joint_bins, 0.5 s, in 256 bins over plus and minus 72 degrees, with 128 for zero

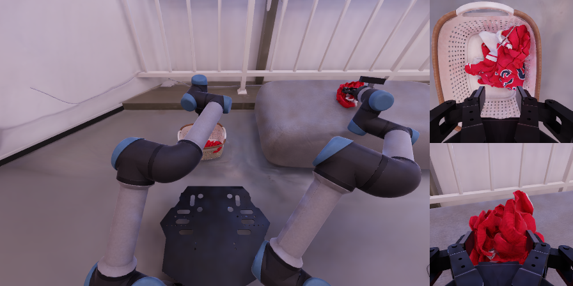R joints -220 -46 59 -170 -67 -10, 855 -675 454, 89 -25 -37, -26 -96 0, 67. L joints -198 -43 47 -94 -90 66, 804 130 258, 0 0 -100, -99 -11 0, 42. Camera -42 44 1002, 69 1 -73, 1 -100 -1

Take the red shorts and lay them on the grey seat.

128 128 128 128 128 128 254 128 128 130 126 128 137 126
